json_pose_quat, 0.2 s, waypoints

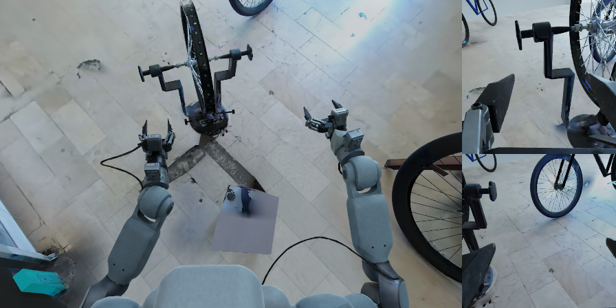R 664 -327 516, 93 26 -27, 26 -96 -1, 101. L 612 214 492, 99 9 -14, 8 -100 -5, 70. Camera 73 -27 1507, 38 0 -92, -1 -100 0
{"right": {"position": [0.664, -0.327, 0.516], "rotation": [0.085, -0.789, -0.102, -0.600], "gripper": 0.101}, "left": {"position": [0.612, 0.214, 0.492], "rotation": [0.046, -0.754, -0.015, -0.655], "gripper": 0.070}}

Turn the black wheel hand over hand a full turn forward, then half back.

{"left": {"position": [0.594, 0.135, 0.470], "rotation": [0.072, -0.739, -0.062, -0.667]}}
